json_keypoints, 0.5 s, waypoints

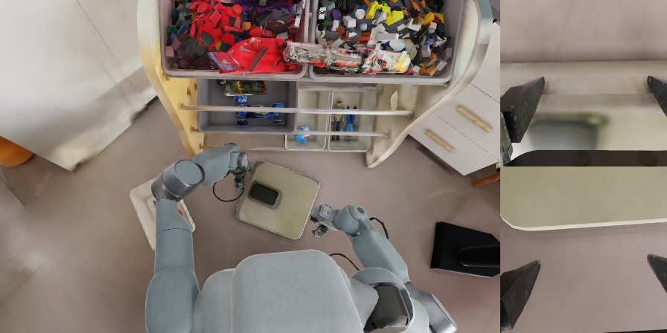R 245 -249 91, 12 20 -97, 88 -48 1, 93. L 465 33 43, -9 -18 -98, 90 -44 0, 87. Camera 102 48 1452, 29 -3 -96, -9 -100 0
{"right": {"points": [231.4, -273.4, 207.5, 196.0, -222.1, 90.5, 294.8, -276.2, 91.0]}, "left": {"points": [475.8, 55.6, 160.1, 513.5, 10.0, 42.7, 417.1, 56.7, 42.5]}}

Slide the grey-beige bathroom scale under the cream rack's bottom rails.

{"right": {"points": [229.3, -285.3, 207.0, 195.5, -232.2, 90.4, 292.0, -289.5, 90.3]}, "left": {"points": [493.1, 15.1, 172.4, 526.8, -35.4, 55.8, 433.5, 17.4, 55.3]}}
